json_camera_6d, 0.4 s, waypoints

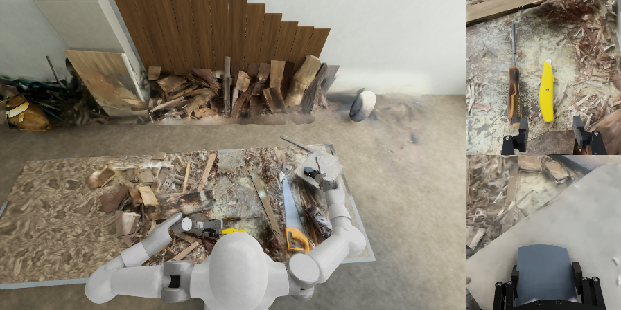R 540 116 1354, -2 -23 97, 100 -8 0, 59. L -78 414 1084, 64 32 69, 6 88 -47, 53. Camera 1331, 0 -47 -88
{"right": {"position": [0.540, 0.116, 1.354], "rotation": [-0.082, -0.969, -0.231, 0.996, -0.085, 0.003], "gripper": 0.059}, "left": {"position": [-0.078, 0.414, 1.084], "rotation": [0.763, -0.341, -0.549, 0.059, 0.883, -0.466], "gripper": 0.053}}

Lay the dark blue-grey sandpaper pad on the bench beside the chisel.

{"right": {"position": [0.537, 0.118, 1.347], "rotation": [-0.087, -0.971, -0.223, 0.996, -0.091, 0.009], "gripper": 0.018}, "left": {"position": [-0.078, 0.414, 1.084], "rotation": [0.763, -0.341, -0.549, 0.059, 0.883, -0.465], "gripper": 0.054}}
